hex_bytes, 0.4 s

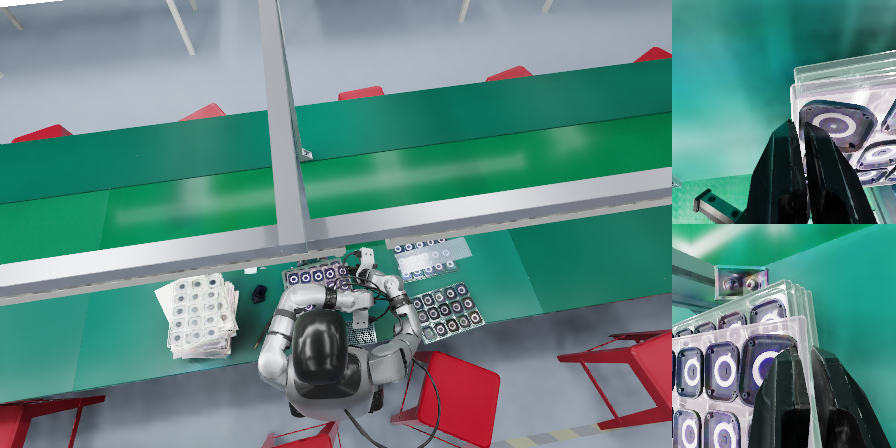R 19 1170 435, -50 71 49, 84 54 8, 8. L 34 1162 327, -12 95 29, -99 -10 -10, 4. Camera 1235, -2 88 47, 100 2 0

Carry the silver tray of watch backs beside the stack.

6B098C5E06A799EA01FFFA097627368EE7B0AC3FFF
